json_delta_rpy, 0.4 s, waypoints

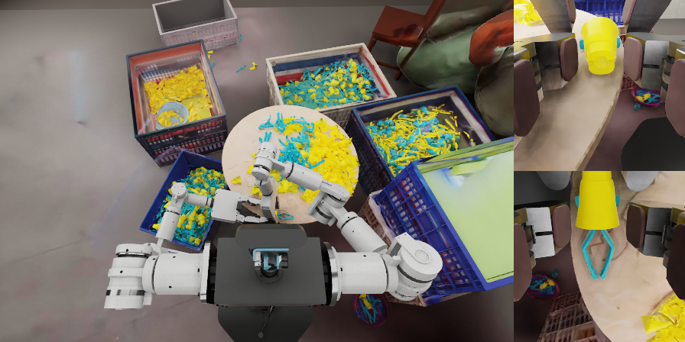R 338 -54 35, -1 -17 -98, 99 -16 2, 58. L 341 -18 20, -14 -98 -17, -99 14 0, 51. Camera -102 27 1354, 46 1 -89, 0 -100 -1

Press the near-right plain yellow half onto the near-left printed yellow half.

{"right": {"position": {"x": 0.3, "y": -0.9, "z": 9.4}, "grip": 0.56}, "left": {"position": {"x": -0.2, "y": -0.3, "z": 0.0}, "grip": 0.49}}
